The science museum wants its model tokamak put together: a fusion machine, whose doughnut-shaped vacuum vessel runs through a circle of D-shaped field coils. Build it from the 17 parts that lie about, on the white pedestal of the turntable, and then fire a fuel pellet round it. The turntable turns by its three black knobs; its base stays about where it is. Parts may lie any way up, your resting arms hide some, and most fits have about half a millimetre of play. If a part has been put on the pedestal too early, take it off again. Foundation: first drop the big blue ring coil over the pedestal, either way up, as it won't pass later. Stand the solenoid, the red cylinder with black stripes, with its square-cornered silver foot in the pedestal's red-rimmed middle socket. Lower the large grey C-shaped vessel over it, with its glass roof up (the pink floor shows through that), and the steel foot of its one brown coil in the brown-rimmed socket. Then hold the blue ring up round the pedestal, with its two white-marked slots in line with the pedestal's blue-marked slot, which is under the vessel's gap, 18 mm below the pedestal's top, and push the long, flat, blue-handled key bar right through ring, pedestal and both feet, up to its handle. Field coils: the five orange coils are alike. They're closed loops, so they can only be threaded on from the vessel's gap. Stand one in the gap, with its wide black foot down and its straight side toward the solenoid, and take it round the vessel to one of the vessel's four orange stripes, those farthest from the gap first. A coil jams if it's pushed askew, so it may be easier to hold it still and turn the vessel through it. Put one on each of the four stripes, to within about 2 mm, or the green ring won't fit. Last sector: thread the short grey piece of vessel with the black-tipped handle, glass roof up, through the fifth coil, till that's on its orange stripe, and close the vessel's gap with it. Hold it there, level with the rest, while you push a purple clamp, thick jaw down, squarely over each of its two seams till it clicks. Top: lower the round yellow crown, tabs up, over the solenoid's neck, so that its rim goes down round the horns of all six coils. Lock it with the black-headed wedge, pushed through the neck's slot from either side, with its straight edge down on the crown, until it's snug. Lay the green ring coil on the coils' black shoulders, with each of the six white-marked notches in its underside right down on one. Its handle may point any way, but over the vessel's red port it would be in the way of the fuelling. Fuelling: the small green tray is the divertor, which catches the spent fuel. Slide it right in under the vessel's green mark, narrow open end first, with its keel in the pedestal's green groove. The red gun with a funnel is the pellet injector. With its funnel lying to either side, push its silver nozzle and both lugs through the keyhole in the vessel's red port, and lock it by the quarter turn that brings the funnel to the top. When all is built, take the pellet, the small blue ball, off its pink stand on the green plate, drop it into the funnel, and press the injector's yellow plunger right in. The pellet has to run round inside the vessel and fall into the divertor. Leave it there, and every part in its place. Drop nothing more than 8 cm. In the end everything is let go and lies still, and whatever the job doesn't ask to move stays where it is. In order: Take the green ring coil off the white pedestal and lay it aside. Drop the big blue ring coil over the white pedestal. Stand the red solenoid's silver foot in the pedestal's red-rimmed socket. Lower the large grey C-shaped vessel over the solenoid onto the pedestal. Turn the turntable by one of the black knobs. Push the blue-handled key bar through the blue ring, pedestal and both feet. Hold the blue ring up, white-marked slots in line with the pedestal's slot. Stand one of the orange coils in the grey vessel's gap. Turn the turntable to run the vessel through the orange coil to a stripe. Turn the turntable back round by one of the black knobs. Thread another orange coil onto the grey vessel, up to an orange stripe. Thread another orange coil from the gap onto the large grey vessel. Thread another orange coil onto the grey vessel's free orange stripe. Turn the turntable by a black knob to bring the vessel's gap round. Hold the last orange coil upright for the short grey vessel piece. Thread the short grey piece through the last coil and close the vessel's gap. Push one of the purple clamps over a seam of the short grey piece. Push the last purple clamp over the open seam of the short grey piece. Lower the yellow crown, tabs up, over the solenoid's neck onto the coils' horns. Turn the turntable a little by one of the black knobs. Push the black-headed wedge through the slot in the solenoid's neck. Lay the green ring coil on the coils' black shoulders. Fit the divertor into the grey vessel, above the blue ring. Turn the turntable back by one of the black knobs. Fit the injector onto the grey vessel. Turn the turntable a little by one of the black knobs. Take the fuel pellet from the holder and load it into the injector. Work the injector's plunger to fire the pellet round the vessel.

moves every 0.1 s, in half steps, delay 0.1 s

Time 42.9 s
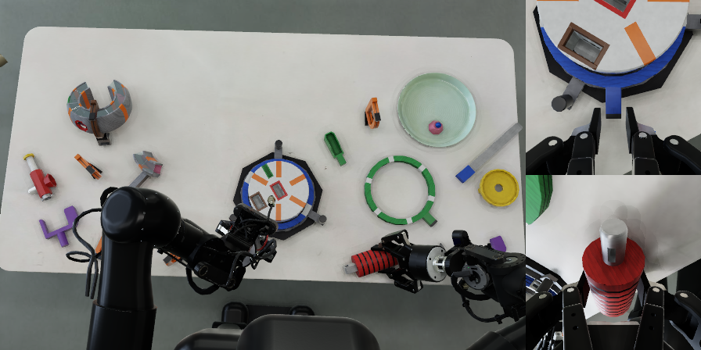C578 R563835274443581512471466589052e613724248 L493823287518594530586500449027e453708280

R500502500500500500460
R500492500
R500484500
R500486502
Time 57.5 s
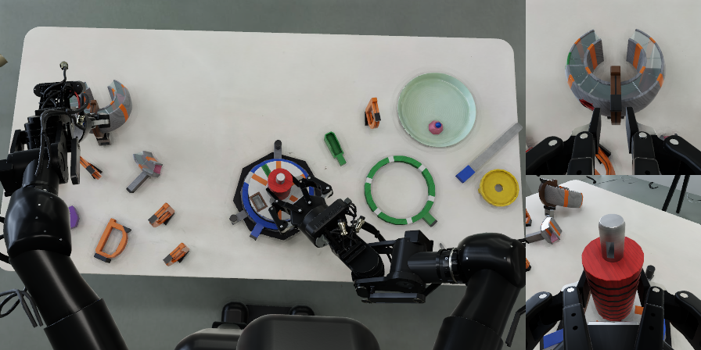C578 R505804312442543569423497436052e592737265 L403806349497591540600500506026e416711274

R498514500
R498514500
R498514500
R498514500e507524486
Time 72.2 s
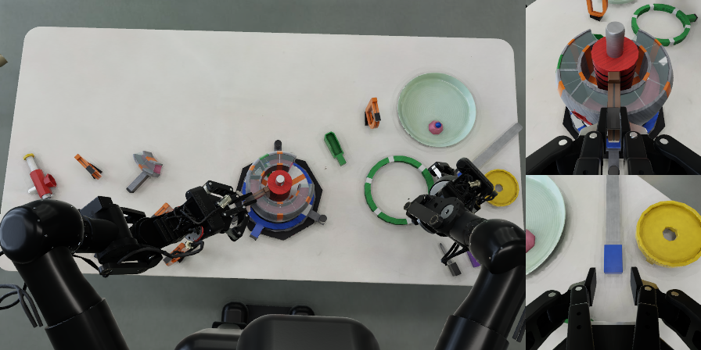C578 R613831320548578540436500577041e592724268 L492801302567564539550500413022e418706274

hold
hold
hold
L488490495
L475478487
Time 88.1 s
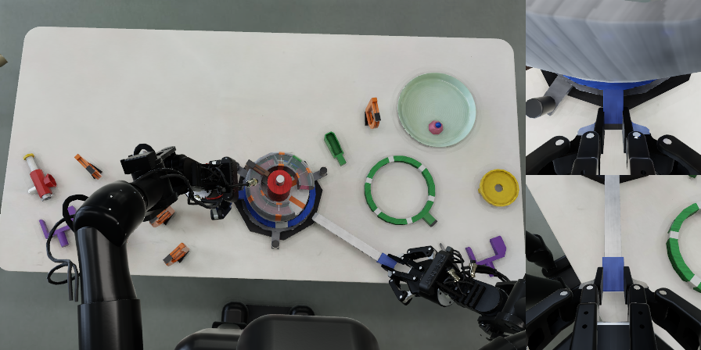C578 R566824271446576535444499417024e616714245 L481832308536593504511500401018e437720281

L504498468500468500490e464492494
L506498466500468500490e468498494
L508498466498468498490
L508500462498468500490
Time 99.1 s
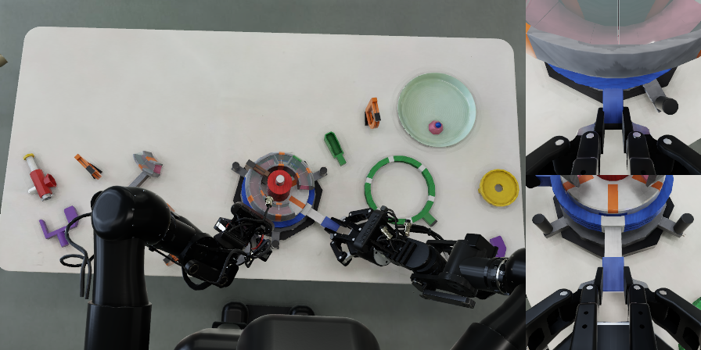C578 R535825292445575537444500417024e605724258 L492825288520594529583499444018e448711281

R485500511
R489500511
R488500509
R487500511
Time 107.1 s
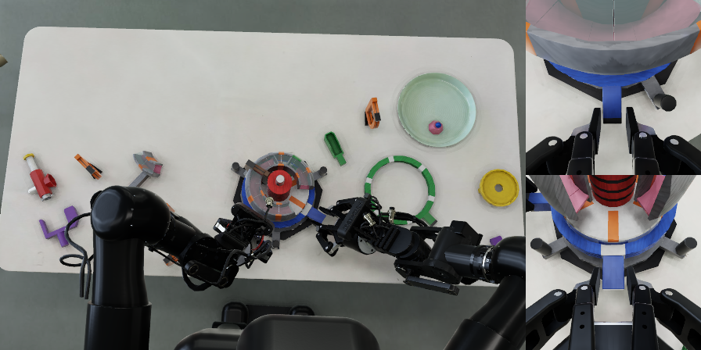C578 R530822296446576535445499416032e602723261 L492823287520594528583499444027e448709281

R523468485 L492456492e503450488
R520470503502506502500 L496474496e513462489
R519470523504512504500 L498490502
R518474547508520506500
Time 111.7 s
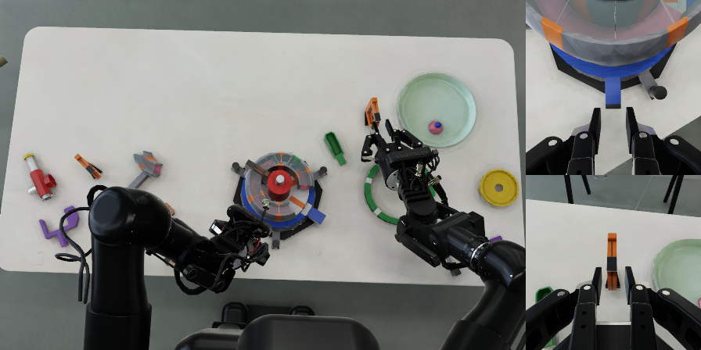C578 R564818350486550585401499484028e598739260 L491817286520594529583499444027e450702279

R497512520
R495510516
R498506508
hold
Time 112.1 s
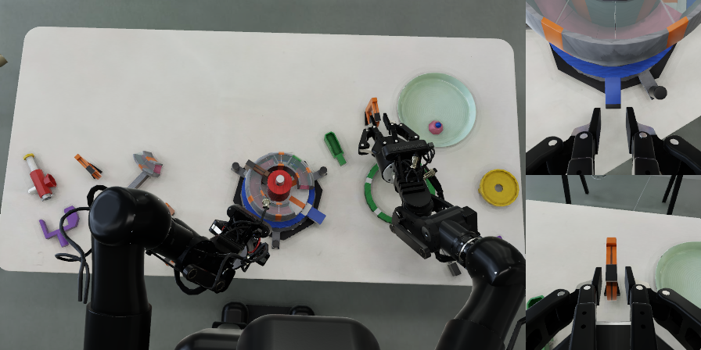C578 R563820353487550586401500485028e595741261 L491817286520594529583499444027e450702279

R500500500500500500471
R500500500500500500471
R500500500500500500484
R500500500500500500488
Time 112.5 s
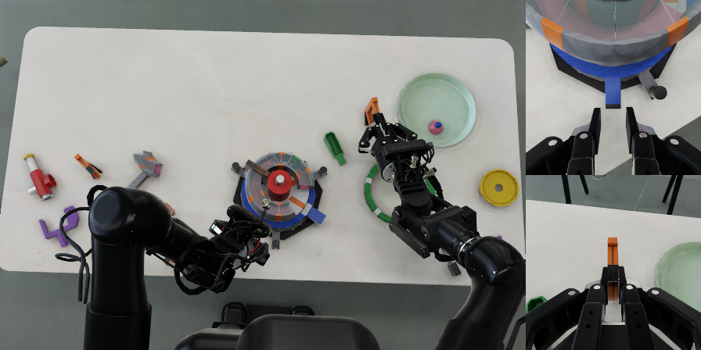C578 R563820353487550586401500485013e595741261 L491817286520594529583499444027e450702279

R500500500500500500488
R500500500500500500488
R500492500
R500484500
R502470502
R506460502
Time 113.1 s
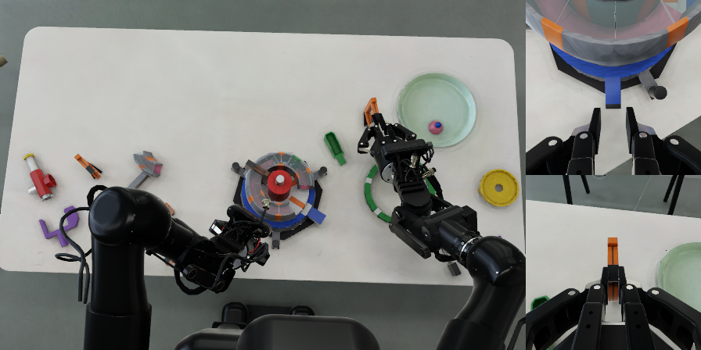C578 R563818353486551585401499485013e596740261 L491817286520594529583499444027e450702279

R504472504
R504488504
R504496502
R504496502
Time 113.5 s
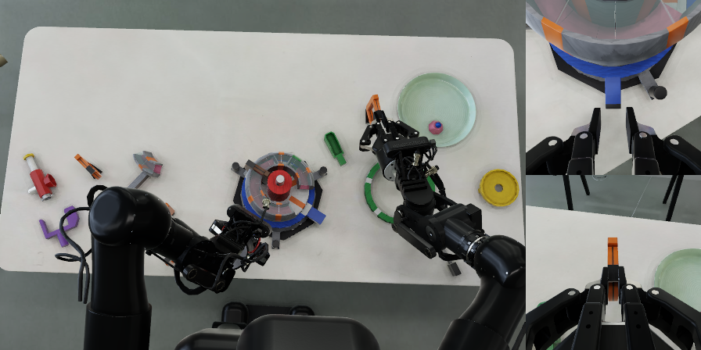C578 R563814353486550585401499485013e598737261 L491817286520594529583499444027e450701279

R504496502
R504498502
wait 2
R508482490500496498490 L492482510504500496500
R513466479500492498490 L487464519508502494500
R518466459502486498490 L476462535511504487500
R517474439500480498490 L472470543515506481500
R519482435498482496490 L466478544515504483500
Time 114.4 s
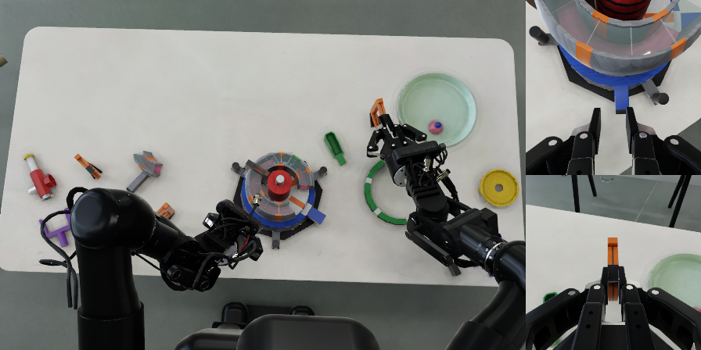C578 R565808345479551584403501475013e605730257 L487810292530589535580496441027e443697278

R511482437500482498490 L463484524513506483504
R499484430498480500490 L458490510511510481500
R499488432498480500490 L456496504509510484500
R491486434498480500490 L462500500507512486500
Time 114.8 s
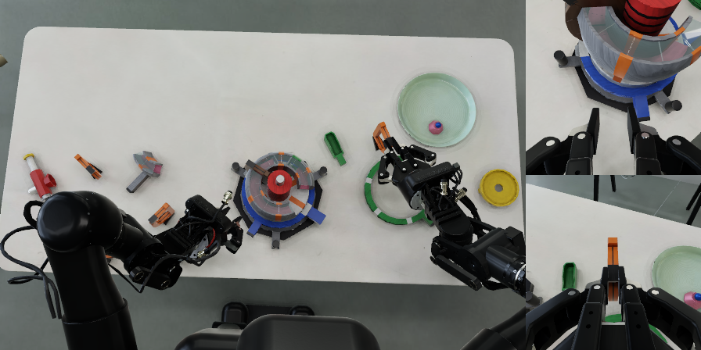C578 R566805332467551579408501461013e612723250 L481807295544580540575492434030e431697276

R483486433498480500490 L468504494505516486500e429524487
R479484437498480502490 L470506495505516488500e425528484
R475484441498480502490 L479516529508514494500
R469482443500480502490 L495524558508518500500
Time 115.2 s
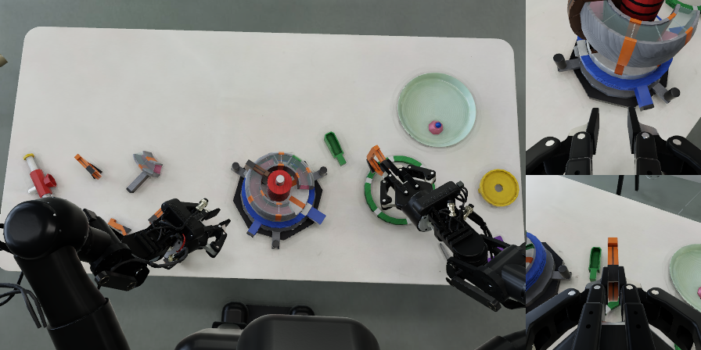C578 R562802320457552574414500450013e616719244 L477808295555575537565489425030e422701275

R463480442500480502490 L505526572510522502500
R459482446498480502490 L503526570508520502500e496536508
R456482452498480502490 L497528568506516504500e496538508
R454480454500480502490 L494526572508514504500
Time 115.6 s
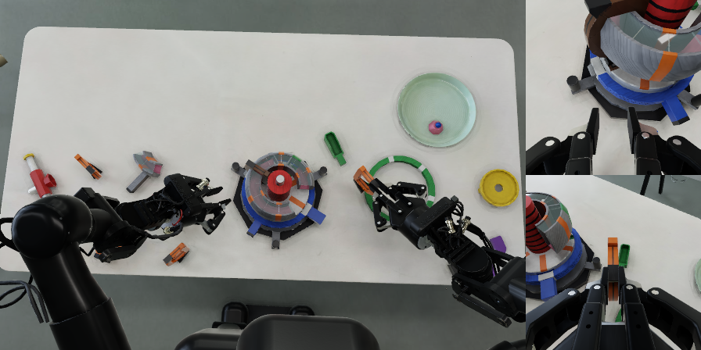C578 R553798308445552566423499436013e618716240 L477813310560573533553494415030e422707277

R470488469500486502490 L498518542506510504500
R467488472500486500490 L502528536502506504500
R452484466500480500490 L504540546500508504500
R442480461500478502490e502502496 L505546556502508506500
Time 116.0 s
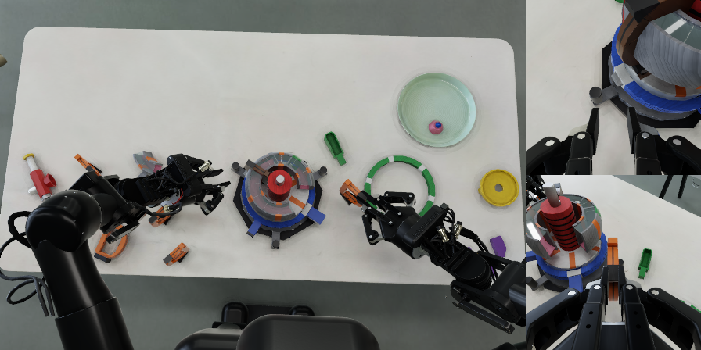C578 R546796302439551560430499429013e618714239 L477817319561573531547498412030e425714278

R441490471502480500490e496510508 L520552539
R437494479502480500490 L537556524
R437498483502482500490 L541556514
R451496488502486502490 L530540509
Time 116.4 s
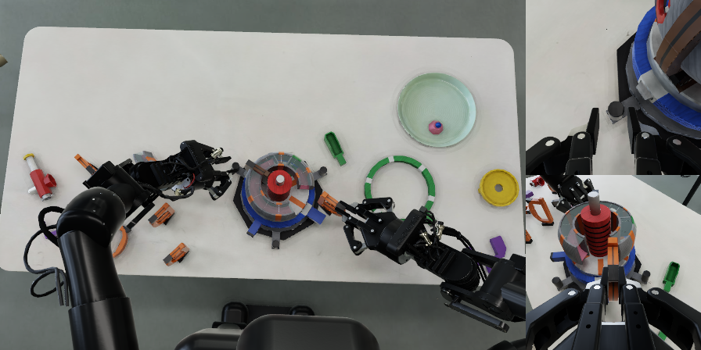C578 R534793297430551551441500419013e617716242 L483828327560574530545500411030e431725280

R464508500500492502490 L514520501
R471516511 L502506500
R473516511
R476514507
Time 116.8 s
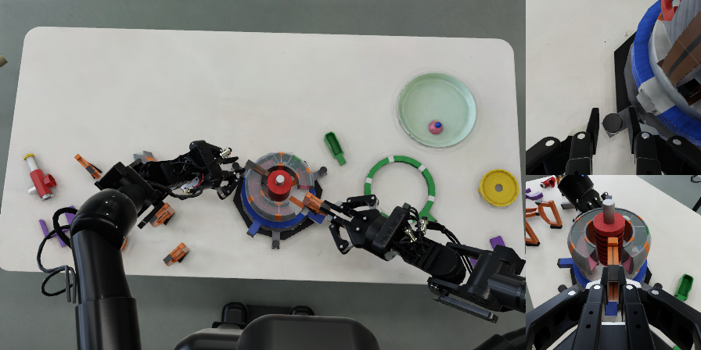C578 R528795298429550549444500417013e614718247 L485831327560574530544500410030e434729280

R480512505
R484510505
R484508505
R486508505
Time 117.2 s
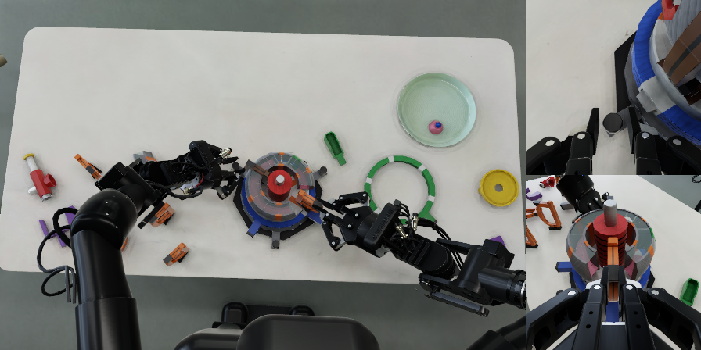C578 R525797300429550549444500417013e612720250 L485831327560574530545500411030e434730280

R486510505
R488508505
R492504500
R494502498
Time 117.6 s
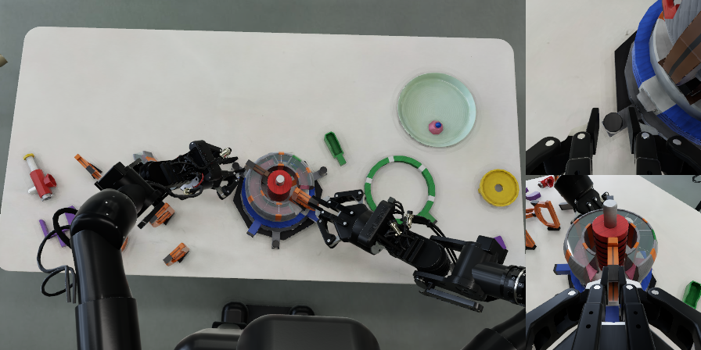C578 R523798301428550548444500417013e611722252 L485831327560574530545500411030e434730280

R496502498
R496502498
hold
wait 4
R496504502 L500500500500500500487
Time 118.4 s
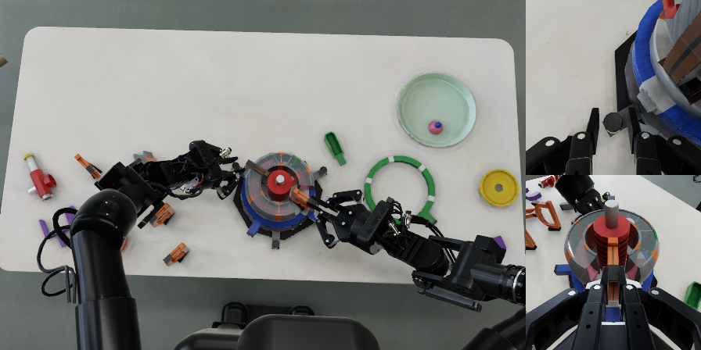C578 R523798300428550548444500417013e611722252 L484831327560574530545500411030e434730280

R490508504 L500500500500500500487
R492508504 L500500500500500500492
R498508502
R500506500
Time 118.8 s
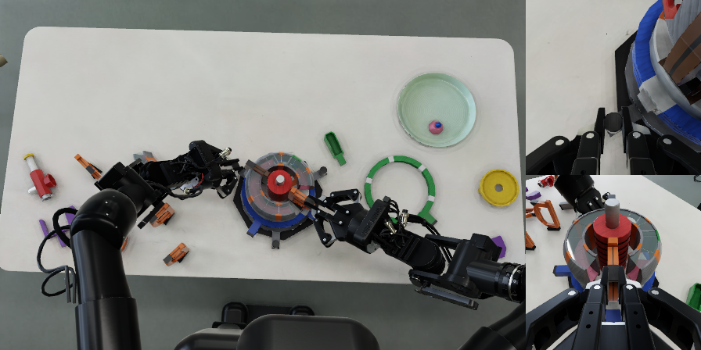C578 R522800301428550548444500417013e610723253 L484831327560574530545500411018e434730280

hold
R498500498500500500514 L496500494
R500500500 L493500488
R500500498500500500496 L491500484
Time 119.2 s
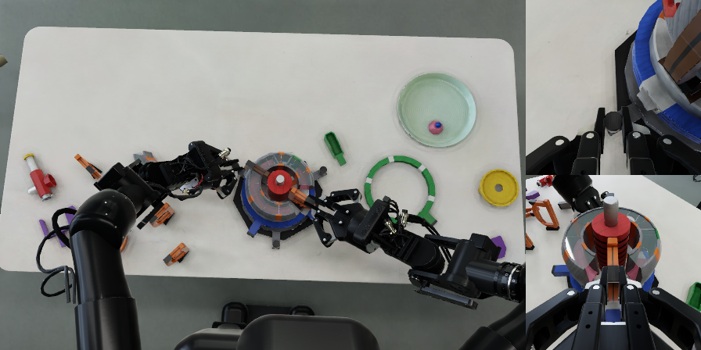C578 R521800301428550548444500417023e609724253 L484831327560574530546500411018e433729280

R500500498500500500488 L493500480
R500500500500500500492 L493500480500502500500
L495500484
L495500484
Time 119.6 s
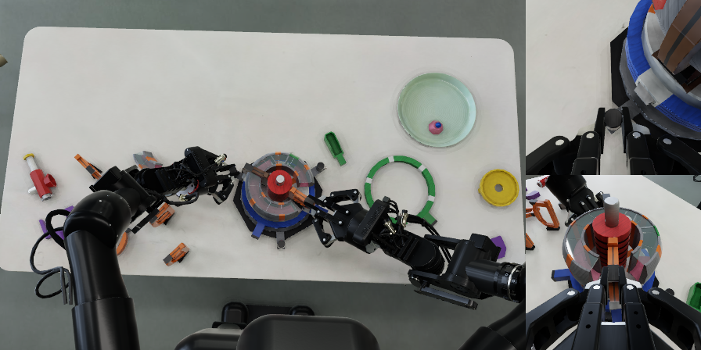C578 R521800301428550548444500417013e609724253 L482831324560574530545500411018e431728280

L495500480500504500500
L495500476
L497498482
L497498482
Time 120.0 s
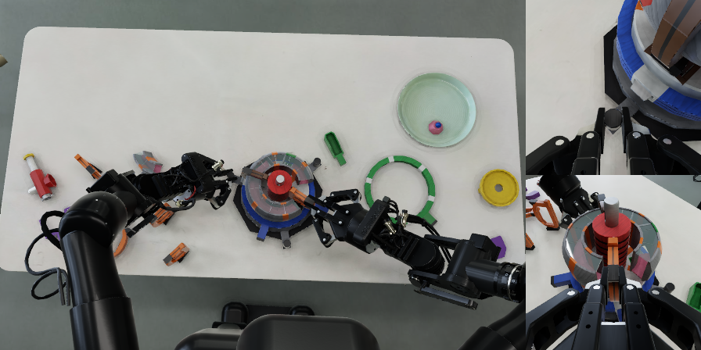C578 R521800301428550548444500417013e609724253 L481831321560574530545500410018e430727280

L497498480
L499500478
L499500484
L501500482500504500500
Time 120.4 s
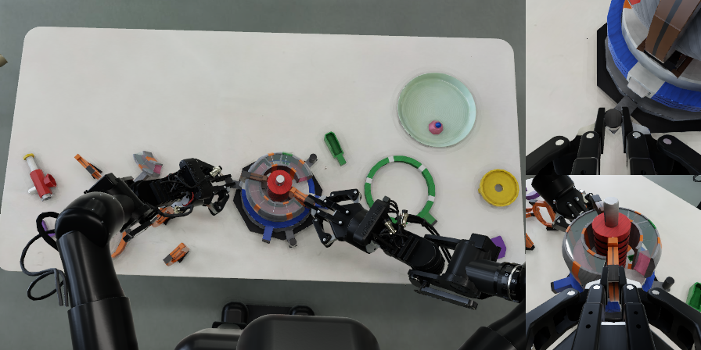C578 R521800301428550548444500417013e609724253 L480831318560574530545500410018e429725280

L501498478
L501498476
L501498482e486500497
L503498482e486500497
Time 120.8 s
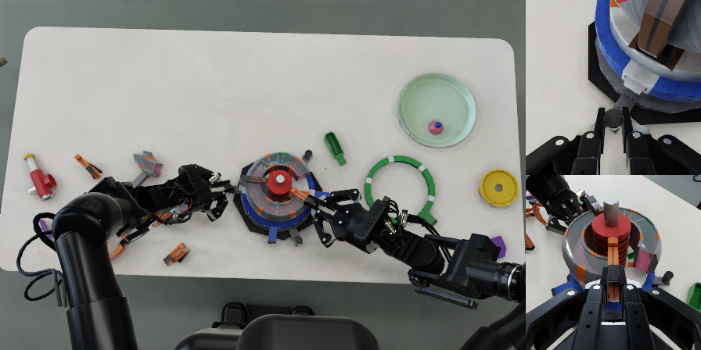C578 R521800301428550548444500417013e609724253 L479831315560574529543500410018e428725280

L503500480
L503500476498504498500
L503500478
L503500478
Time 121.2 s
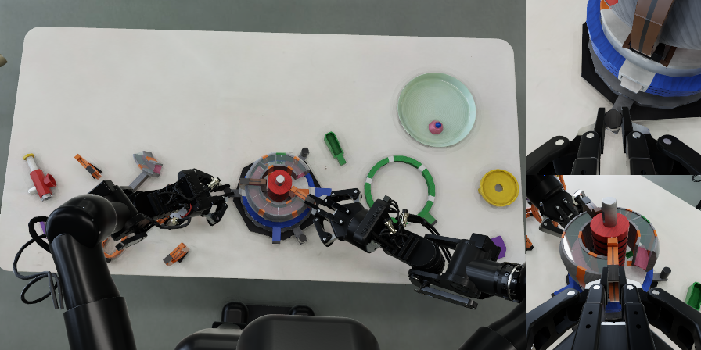C578 R522800302429550549443500418013e609724253 L479831312561574529543500410018e426724279

R496500494 L505500478
R496500494 L505502476
R494500492 L507502474
R494500490 L507500476
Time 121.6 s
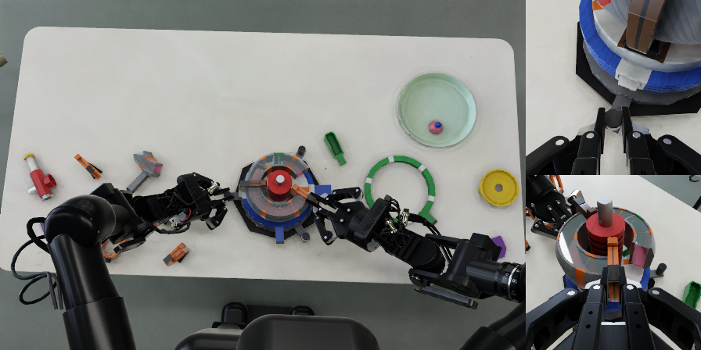C578 R522800302429550549443500418013e610724253 L479831309561574529543500410018e426724279

R496500494 L505500488e488502497
L504498496e488502497
hold
hold
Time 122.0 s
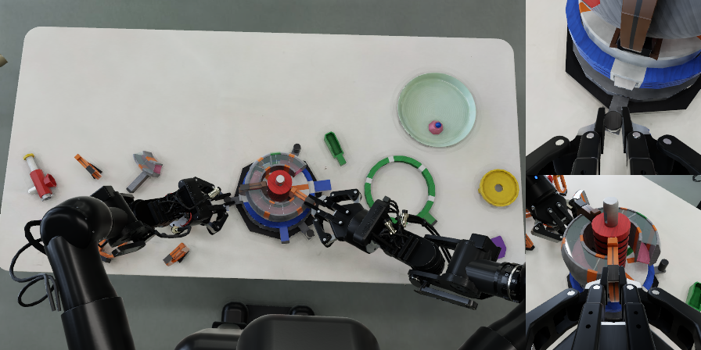C578 R521800301429550549444500417013e609724253 L480831307561574528542500409018e425724279

hold
R500502498500502500500 L503500486
R498502498500504500500 L507500476500502500500
R498502496500506500500 L512500459
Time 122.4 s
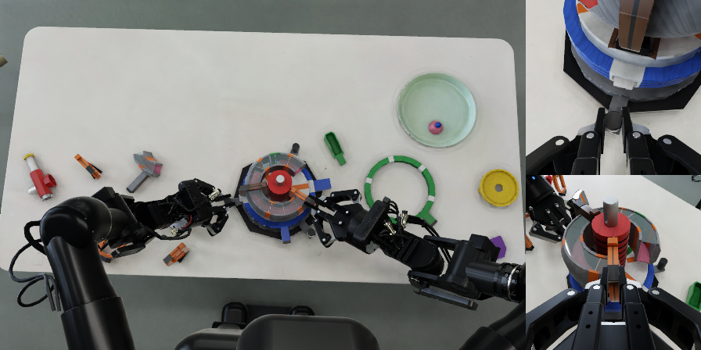C578 R521800301429550550442500418013e609724253 L480831305561574528542500409018e425724279

R496502494500506500500 L518498449500504500500
R494500490498506500500 L527498441498506498500
R489500485498504500500 L535500436496508498500e494508498
R487502481498502502506 L545500434496510498500e496514498
